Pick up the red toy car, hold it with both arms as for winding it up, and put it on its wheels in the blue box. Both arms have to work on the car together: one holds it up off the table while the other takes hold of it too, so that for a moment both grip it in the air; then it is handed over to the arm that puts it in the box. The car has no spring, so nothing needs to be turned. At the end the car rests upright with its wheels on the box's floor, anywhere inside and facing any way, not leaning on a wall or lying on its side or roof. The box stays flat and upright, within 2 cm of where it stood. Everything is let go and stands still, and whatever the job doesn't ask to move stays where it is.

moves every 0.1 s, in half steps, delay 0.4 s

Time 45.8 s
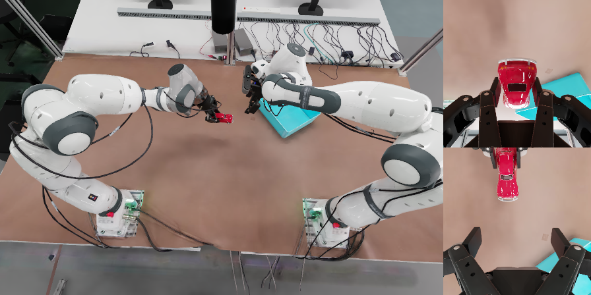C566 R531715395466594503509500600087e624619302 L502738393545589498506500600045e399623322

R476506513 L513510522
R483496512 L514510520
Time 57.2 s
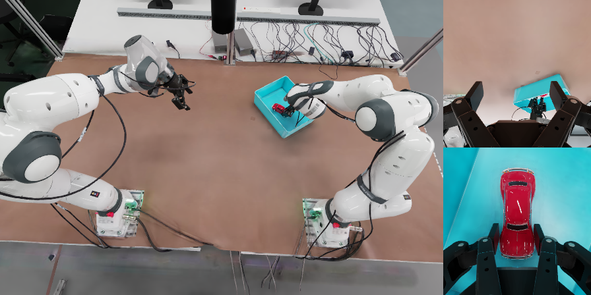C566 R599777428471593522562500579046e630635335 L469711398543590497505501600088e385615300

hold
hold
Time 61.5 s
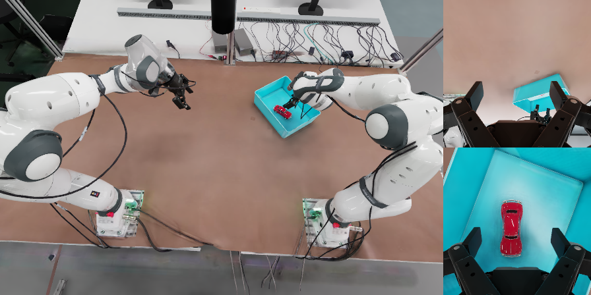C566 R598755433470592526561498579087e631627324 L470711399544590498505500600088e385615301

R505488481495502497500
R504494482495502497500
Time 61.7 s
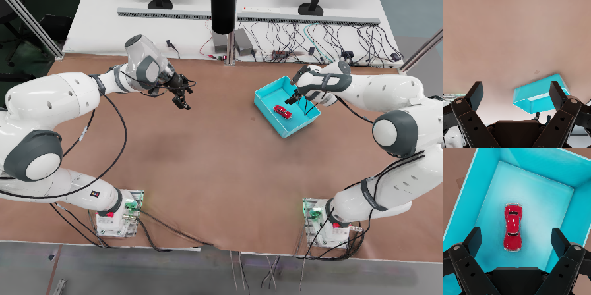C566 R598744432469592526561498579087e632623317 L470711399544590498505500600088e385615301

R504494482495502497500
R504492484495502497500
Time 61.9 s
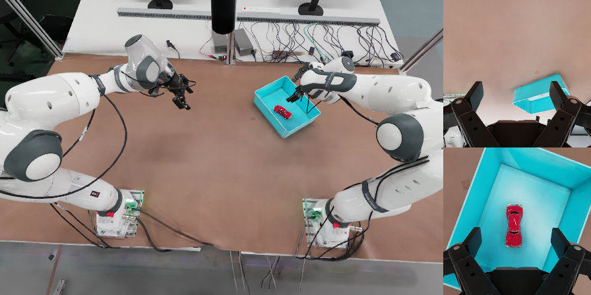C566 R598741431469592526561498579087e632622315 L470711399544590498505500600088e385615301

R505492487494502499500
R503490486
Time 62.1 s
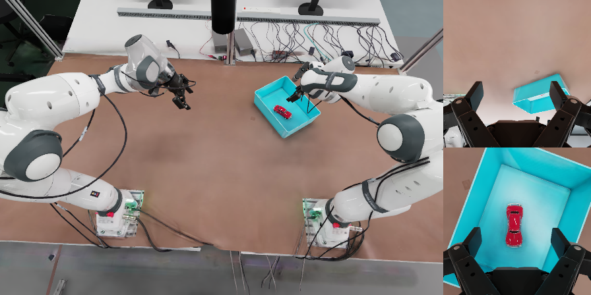C566 R598741431469592525561498579087e632622315 L470711399544590498505500600088e385615301

R502490490
R501492494
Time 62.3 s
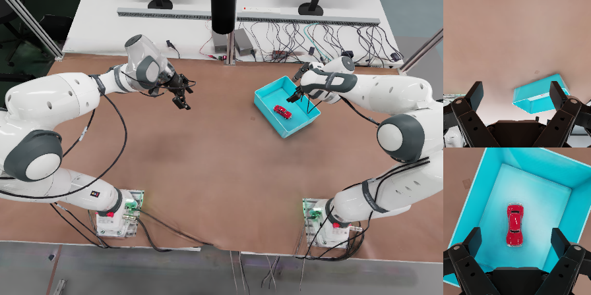C566 R598741431470592525561499579087e632622315 L470711399544590498505500600088e385615301

R501496496
hold
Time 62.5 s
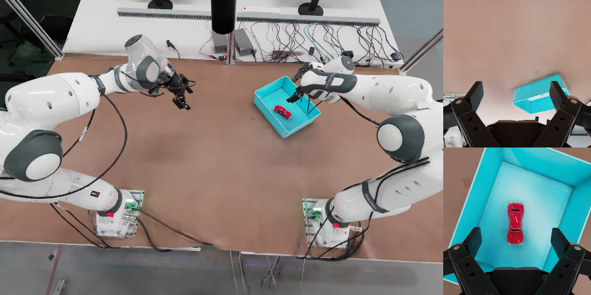C566 R598741430470592524562500579087e632622314 L470711399544590498505500600088e385615301

hold
R500504500
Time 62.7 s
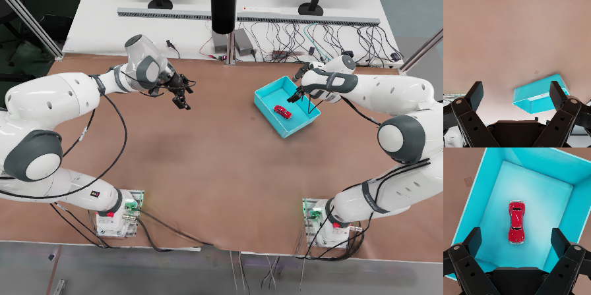C566 R598740429470593523562500579087e632621313 L470711399544590498505500600088e385615301

hold
hold
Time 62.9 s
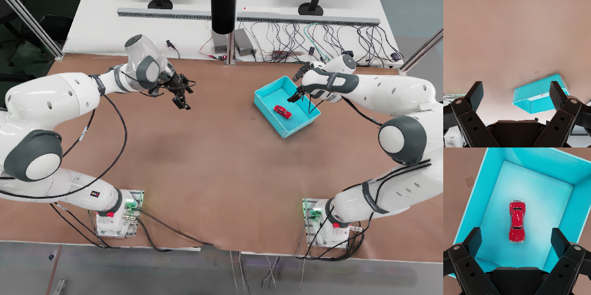C566 R598740429470593523562500579087e632621313 L470711399544590498505500600088e385615301

hold
hold
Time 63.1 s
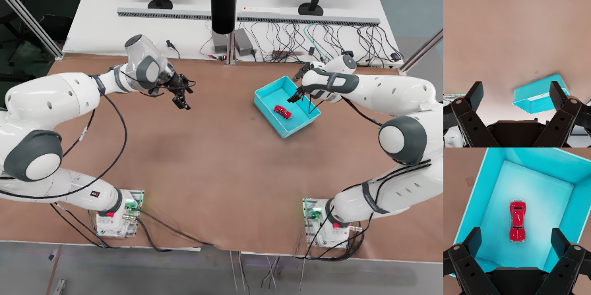C566 R598740429470593523562500579087e632621313 L470711399544590498505500600088e385615301

hold
hold
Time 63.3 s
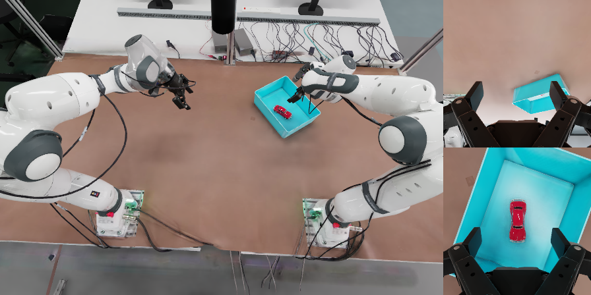C566 R598740429470593523562500579087e632621313 L470711399544590498505500600088e385615301

hold
hold
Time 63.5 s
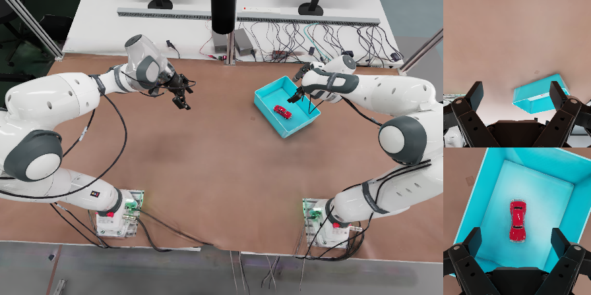C566 R598740429470593523562500579087e632621313 L470711399544590498505500600088e385615301

hold
hold
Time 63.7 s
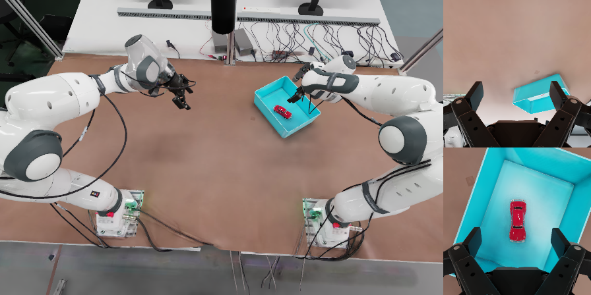C566 R598740429470593523562500579087e632621313 L470711399544590498505500600088e385615300

hold
hold
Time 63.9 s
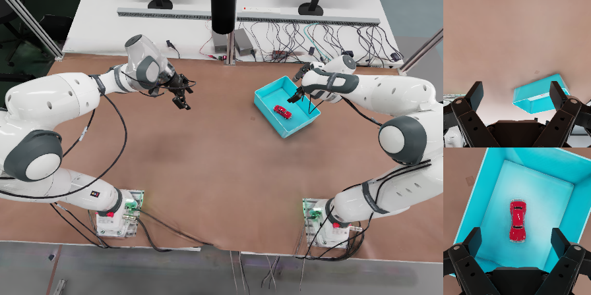C566 R598740429470593523562500579087e632621313 L470711399544590498505500600088e385615300

hold
hold
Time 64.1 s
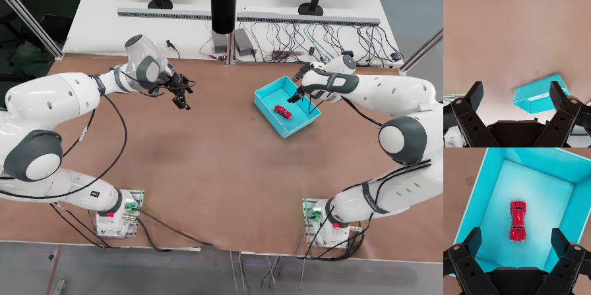C566 R598740429470593523562500579087e632621313 L470711399544590498505500600088e385615300

hold
hold
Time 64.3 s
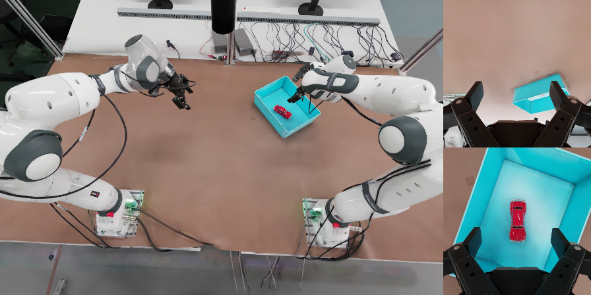C566 R598740429470593523562500579087e632621313 L470711399544590498505500600088e385615300

done
